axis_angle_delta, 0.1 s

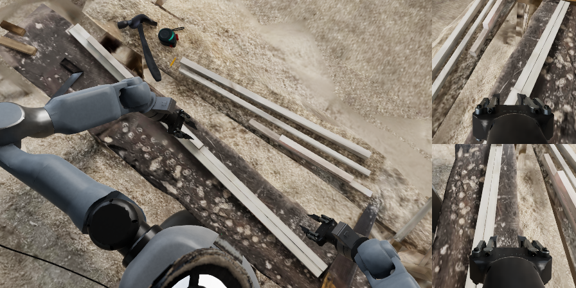R 332 -174 92, 2 49 -87, 100 -4 0, 43. L 329 319 91, 21 -51 -83, -92 -39 1, 38. Camera 123 46 1211, 20 16 -97, 63 -77 0

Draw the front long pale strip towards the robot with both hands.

right position: -3.7 -0.8 0.2; rotation: 0.82 0.09 -0.57 1.9; gripper: 4.3
left position: -1.3 -3.4 0.1; rotation: 0.00 0.00 -1.00 9.0; gripper: 3.8
